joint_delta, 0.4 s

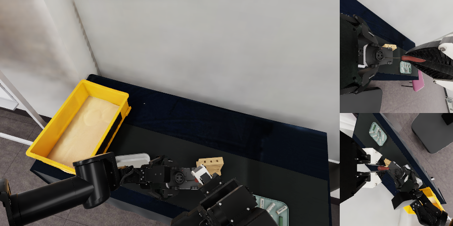R joints -55 -40 89 -127 51 36 74, 441 -5 287, 43 19 -88, 50 76 41, 21. L joints -23 45 -61 -94 14 16 -20, 445 70 191, 38 -63 -68, -92 -29 -25, 76. Camera 179 20 1058, 51 17 -84, 31 -95 0

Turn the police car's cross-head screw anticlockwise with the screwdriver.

R498495499491499501505479 L500500500499501499500460
